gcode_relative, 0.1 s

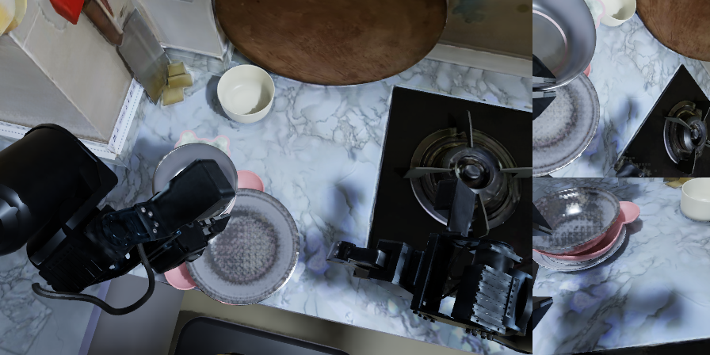R 274 -68 130, 10 62 -78, -13 -77 -63, 59. L 283 131 201, 45 -37 -81, -73 -68 -9, 8. Camera 167 33 782, 31 7 -95, 21 -98 0

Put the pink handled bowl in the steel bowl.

T1 G91 G1 X0.0 Y0.0 Z0.0 A0.0 B0.0 C0.0 S59.1
T2 G91 G1 X-13.9 Y-15.2 Z-7.7 A0.3 B0.1 C-3.2 S0.0
